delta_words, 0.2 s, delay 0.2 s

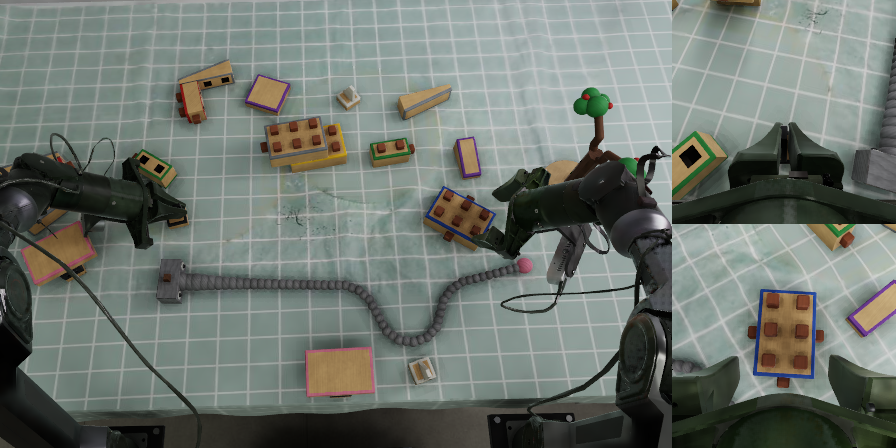R 237 787 331, -41 88 24, 47 -1 88, 78. L -253 816 359, 62 77 17, 27 0 -96, 5. Camera 856, 0 93 38, 100 0 0

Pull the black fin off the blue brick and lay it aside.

R right 0 close 1 L down 7 tipaway 0 close 5
